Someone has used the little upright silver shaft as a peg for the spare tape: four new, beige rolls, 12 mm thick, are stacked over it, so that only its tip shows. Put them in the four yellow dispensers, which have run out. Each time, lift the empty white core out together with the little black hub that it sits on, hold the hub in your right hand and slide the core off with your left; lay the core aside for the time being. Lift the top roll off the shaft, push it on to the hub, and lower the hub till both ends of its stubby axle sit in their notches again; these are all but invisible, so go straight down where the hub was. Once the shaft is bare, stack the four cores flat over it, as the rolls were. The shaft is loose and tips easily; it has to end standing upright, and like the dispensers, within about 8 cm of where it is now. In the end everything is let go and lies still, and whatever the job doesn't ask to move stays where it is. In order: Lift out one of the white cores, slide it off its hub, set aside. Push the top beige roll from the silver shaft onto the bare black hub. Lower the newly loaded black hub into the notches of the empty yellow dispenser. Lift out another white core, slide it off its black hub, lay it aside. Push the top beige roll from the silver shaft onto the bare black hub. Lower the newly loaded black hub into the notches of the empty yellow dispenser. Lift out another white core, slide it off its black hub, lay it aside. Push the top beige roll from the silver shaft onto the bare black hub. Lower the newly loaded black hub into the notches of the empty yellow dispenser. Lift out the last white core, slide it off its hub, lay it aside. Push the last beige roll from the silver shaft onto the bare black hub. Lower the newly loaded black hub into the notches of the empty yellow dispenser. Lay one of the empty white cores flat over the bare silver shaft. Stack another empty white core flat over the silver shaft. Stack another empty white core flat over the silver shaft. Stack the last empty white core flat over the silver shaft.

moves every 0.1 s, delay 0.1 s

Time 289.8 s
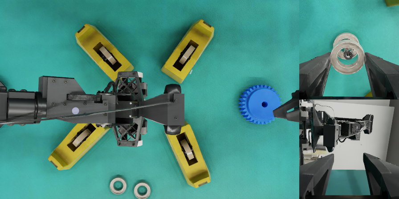C588 R560623249404485476516401498037 L499671248525597500503500400039

R498505503 L499509499
R498506503 L499510500
R498506502 L499509499
R498506502499501497500 L499509501
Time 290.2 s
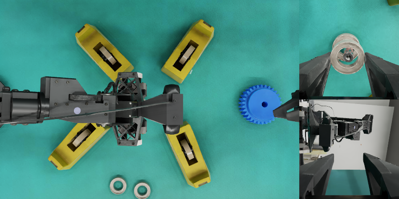C588 R560623249404485476516401498037 L498673248525597500503500400039

R498506503499501497500 L499509500
R498505502 L499510499
R498505502 L499509498500500501500
R498505501498500498500 L499509500
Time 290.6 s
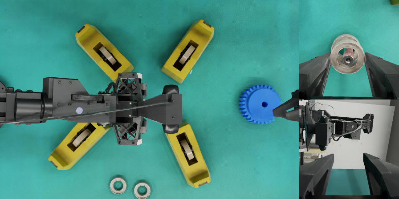C588 R560623250404486476515401498037 L498676248525597500503500400039

R498504502 L499510500
R498505502498500498500 L499509499
R498506502498500497500 L498509500
R498506502498500497500 L498509499
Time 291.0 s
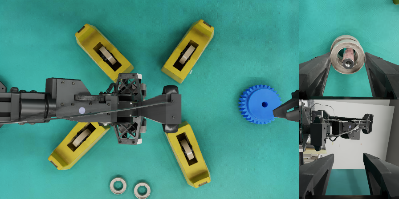C588 R560623249404485476516401498037 L498678248524597500503500400039

R498506502498500497500 L499508500
R498504503 L499507500
R498505502 L499507500
R498504503 L499507499
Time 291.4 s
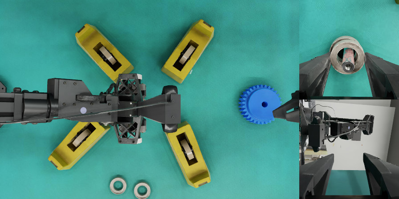C588 R560623249404486476515401498037 L498680248525597500503500400039

R498505503 L500500500500500500500
R498504503 L500500500
R498503503
R498504503
